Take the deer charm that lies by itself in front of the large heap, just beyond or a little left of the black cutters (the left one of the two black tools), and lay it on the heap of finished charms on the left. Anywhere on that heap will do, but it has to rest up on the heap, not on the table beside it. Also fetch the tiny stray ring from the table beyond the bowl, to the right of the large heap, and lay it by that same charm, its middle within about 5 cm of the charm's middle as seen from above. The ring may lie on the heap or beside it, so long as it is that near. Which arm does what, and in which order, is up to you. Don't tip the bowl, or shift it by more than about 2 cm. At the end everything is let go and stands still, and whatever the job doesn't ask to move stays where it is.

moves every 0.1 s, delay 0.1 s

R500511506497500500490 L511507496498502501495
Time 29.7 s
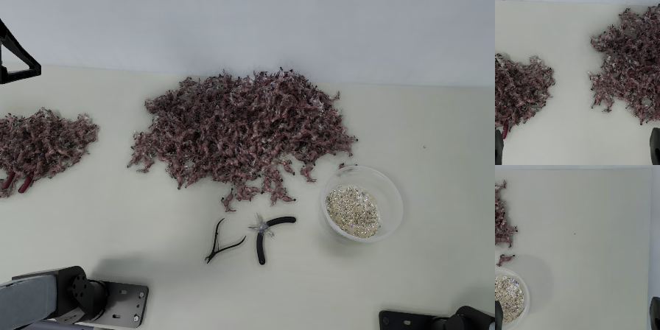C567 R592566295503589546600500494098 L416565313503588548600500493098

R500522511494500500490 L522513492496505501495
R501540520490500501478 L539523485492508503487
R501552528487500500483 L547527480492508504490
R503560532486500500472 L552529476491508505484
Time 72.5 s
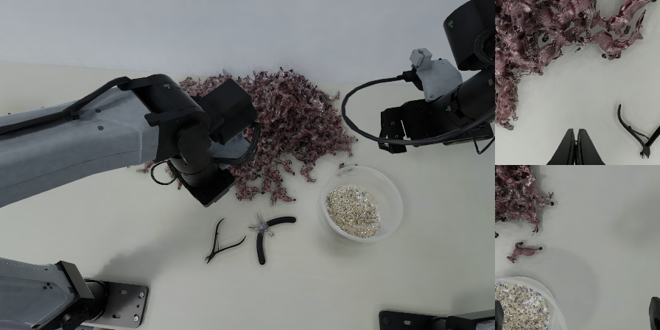C567 R565607306498598520599499515097 L476623289500600500567500426004

L499497500
hold
hold
hold
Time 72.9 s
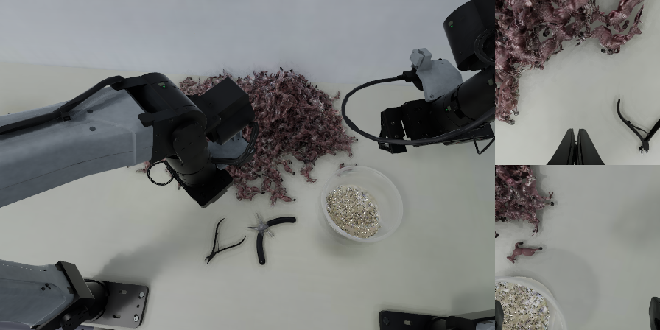C567 R565607306498598520599499515097 L476622289500600500567500426004

L501499502
L501499502
L501499502
L501499502
L501499502
L501499502
hold
L493487504500498499500
L485475507500495499500
L468461513500486499500
L455452519501478499500
L439459522500472500500
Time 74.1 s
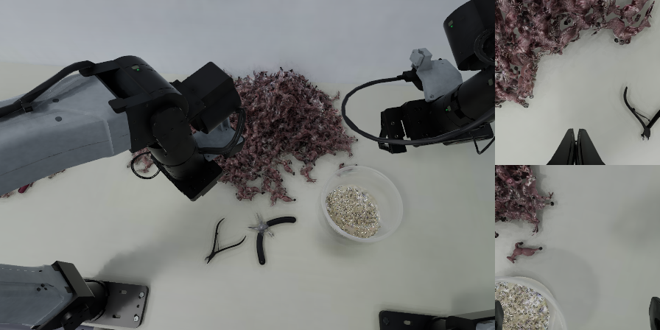C567 R565607306498598520599499515097 L469613292502600502576500435004

L430468520498470501500
L424483520497469502500
L425491521497470501500
L426496523498472500500
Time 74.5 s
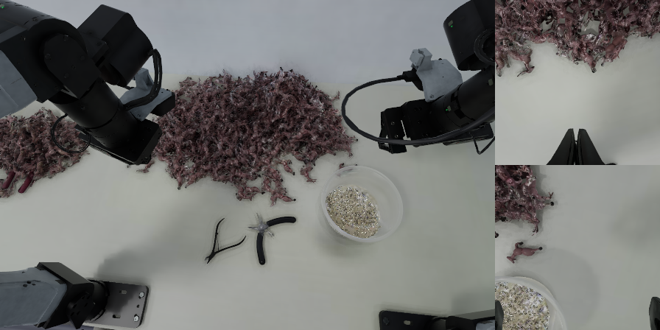C567 R565607306498598520599499515097 L444606300500600501595500468004

L427497525499473500500
L428497527500474500500
L428499530499474500500
L427504531498474500500
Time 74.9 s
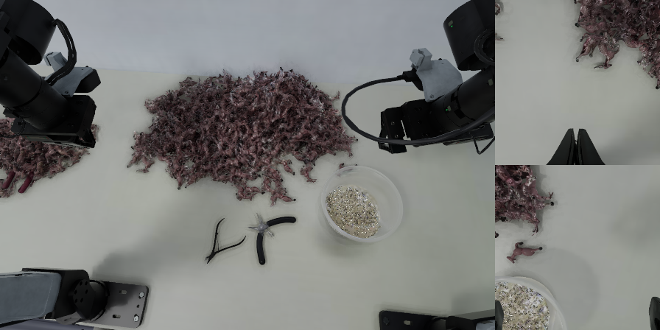C567 R565607306498598520599499515097 L419604307500600503600500503004

L426506530497474499500
L426507529498474499500
L425508529498473499500
L432520526498477499500
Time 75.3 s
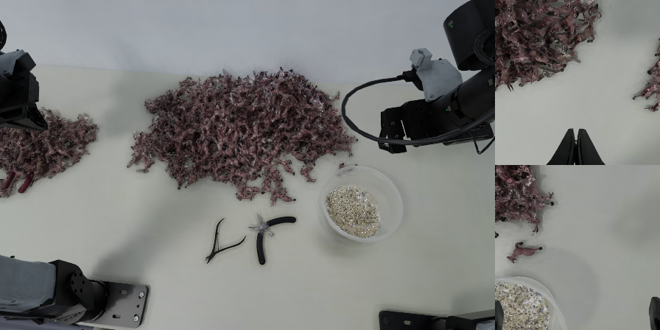C567 R565607306498598520599499515097 L394604317499600503594500534004

L438532523497481499500
L456544516497489498500
L466550517499494500500
L477546515
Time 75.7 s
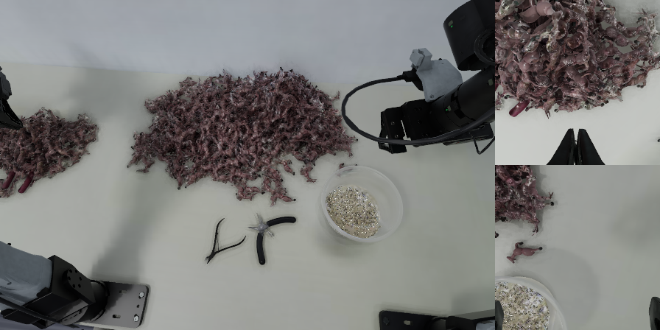C567 R565607306498598520599499515097 L379613320501600498587500549004

L484545512
L488541508
L489538507
L490534506
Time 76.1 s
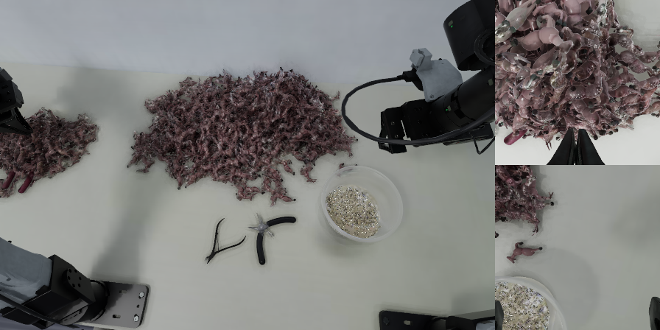C567 R565607306498598520599499515097 L377621322500600500587500549004

L491531505
L492526503
L492522502
L493519502
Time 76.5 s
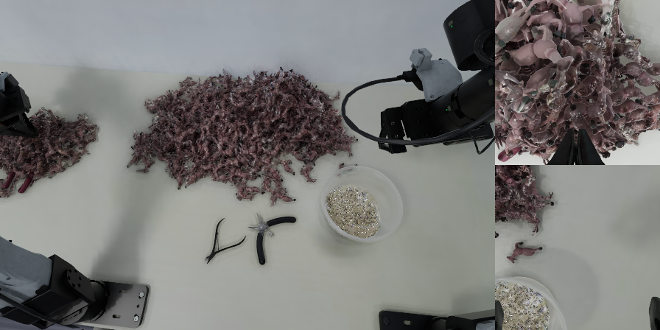C567 R565607306498598520599499515097 L376625323499600501587500549004

L493519501
L493519500
L494519500
L494519499
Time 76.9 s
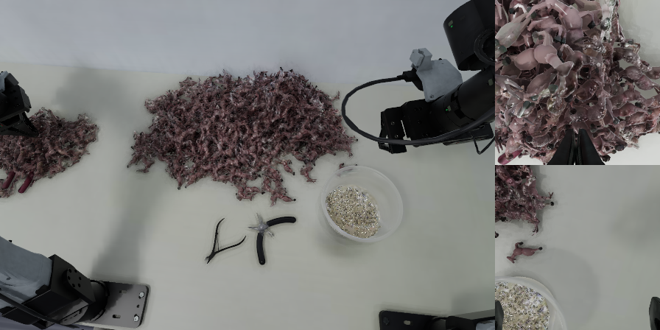C567 R565607306498598520599499515097 L376625324499600502587500549004

L494519499
L494519499
L494518499
L494518499
L495516499
L496512500
L496511500
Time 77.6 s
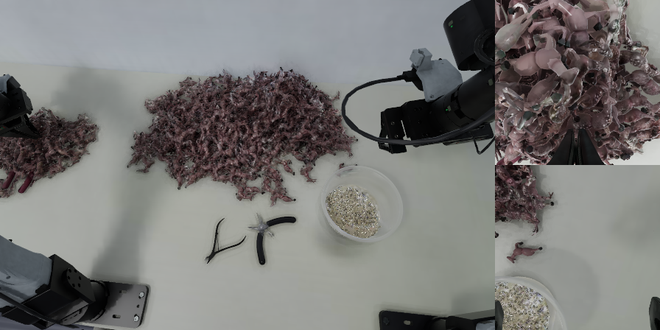C567 R565607306498598520599499515098 L376627323500600501587500550004

L497511500
L497511500
L497511499
L497511499
L497511500
L497511500
L497511500
L497510500
L497511500
L495513499
L494516499
L494516499
L495515499
L496512500499501499514
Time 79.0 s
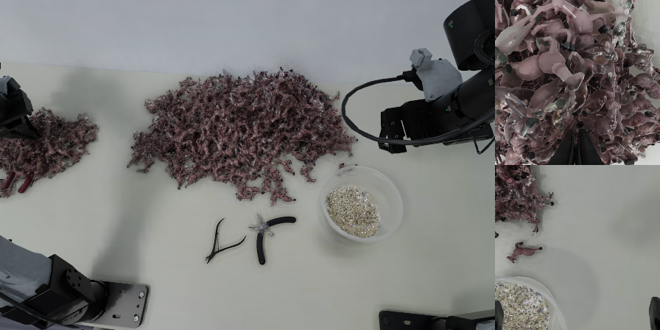C567 R565607306498598520599499515098 L375628323500600501586500550004

L496510500499502499509
L496503499499502499505
L495496499
L495489499
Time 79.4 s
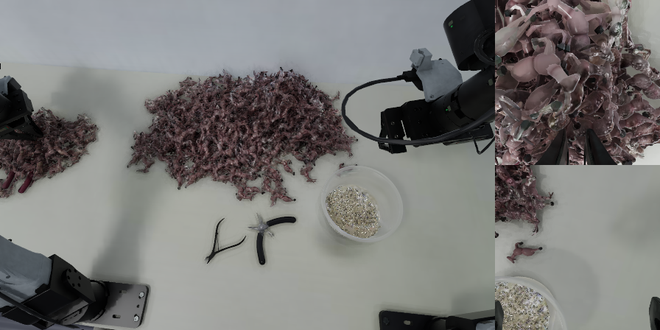C567 R565607306498598520599499515098 L375628323501600501587499550014

L495482499
L496473499
L497467497
L499460494498501500515
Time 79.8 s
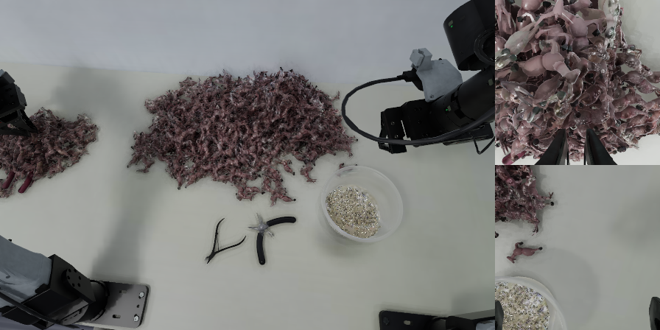C567 R565607306498598520599499515098 L375622324500600501587499550014

L501455491498501500515
L503454487498501500540
L505454485498501500532
L505458485499501500536
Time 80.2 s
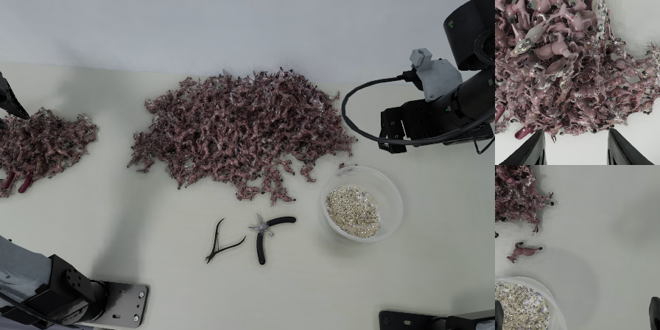C567 R565607306498598520599499515098 L375611324501600500587499550059

L505461485500501500520
L504479488500501500511
L502495491
L500500493
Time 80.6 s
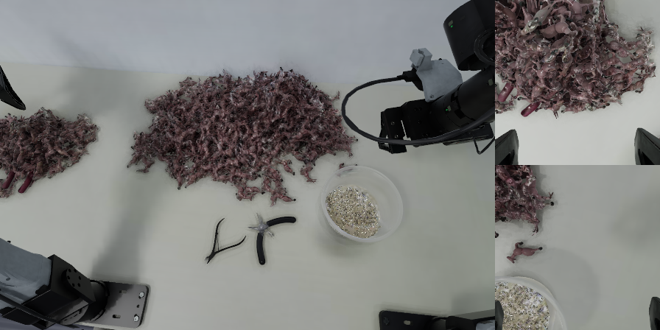C567 R565607306498598520599499515098 L376605321501600500587499550078

L500500495
L497496499
L497494500503501502500
L496494500503501502500
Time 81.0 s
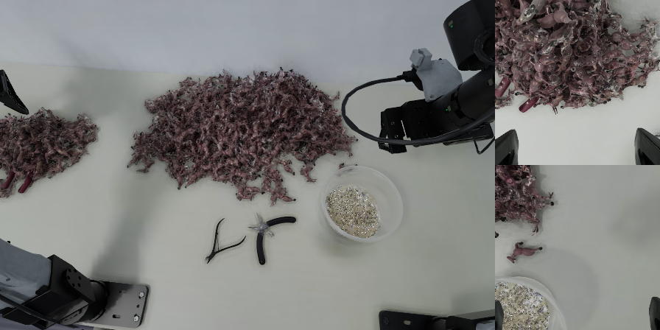C567 R565607306498598520599499515098 L377607320502600498587499550078

L496494500503501502500
L497494500503501502500
L497494500503501502500
L497494500503501502500
L496494501503501502500
L496494501503501502500
L497494501503501502500
L497495501
L497495500
L497496500
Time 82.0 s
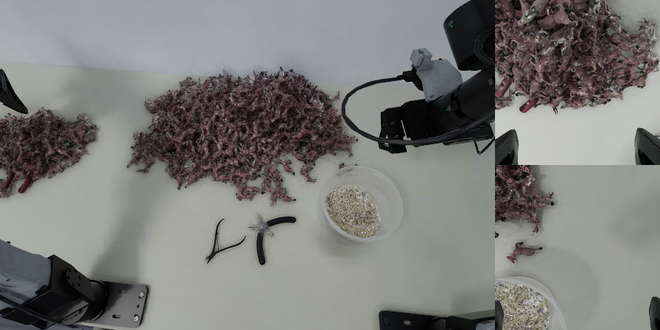C567 R565607306498598520599499515098 L377606320502600499587499550078

L497496500
L497496500
L497496500
L497496500
L497496500
L497496500
L497497500
L498498501
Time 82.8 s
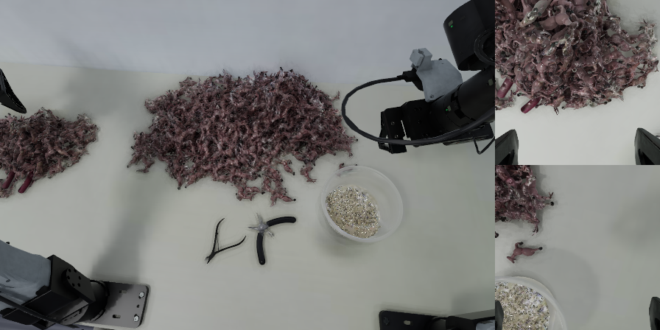C567 R565607306498598520599499515098 L376605320501600500587499549078

hold
hold
hold
hold
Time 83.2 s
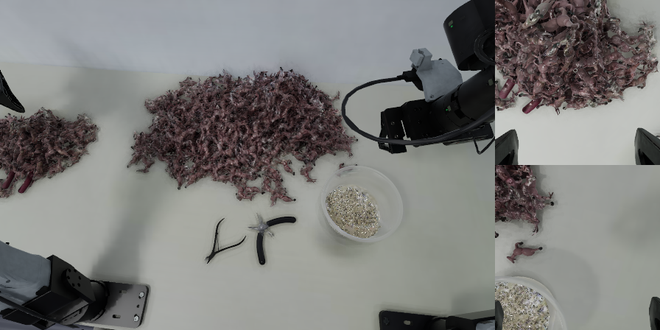C567 R565607306498598520599499515098 L376605320501600500587499549078

hold
hold
hold
hold
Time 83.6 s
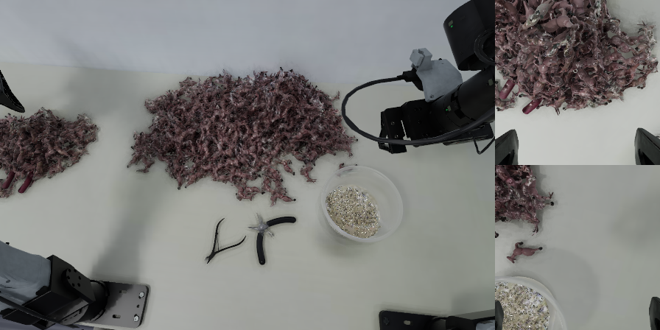C567 R565607306498598520599499515098 L376605320501600501587499549078

hold
hold
hold
hold
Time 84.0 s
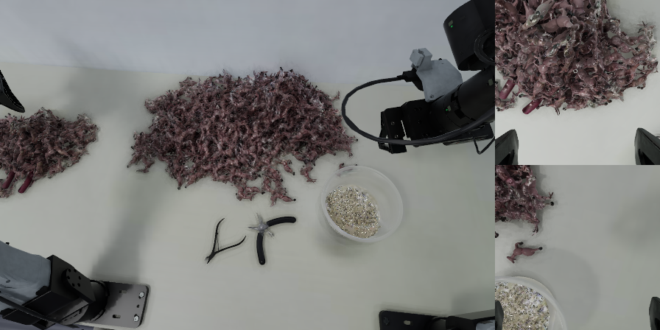C567 R565607306498598520599499515098 L376605320501600501587499549078

done
